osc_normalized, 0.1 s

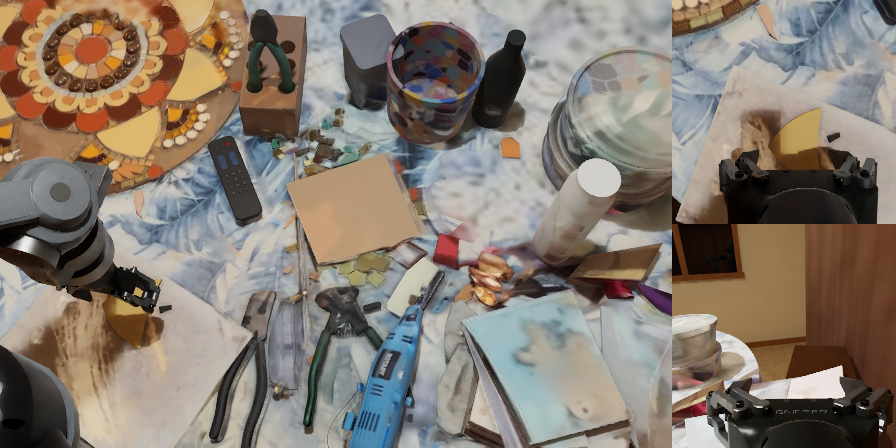R 540 -212 157, 95 16 -26, 16 -99 -2, 102. L 116 434 28, -1 0 -100, 57 -82 0, 84. Camera 113 17 993, 28 29 -92, 72 -69 0

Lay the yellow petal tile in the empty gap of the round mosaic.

[0.000, 0.000, 0.000, 0.000, 0.000, 0.000, -1.00, -0.002, -0.003, -0.015, 0.000, 0.000, 0.000, -0.62]
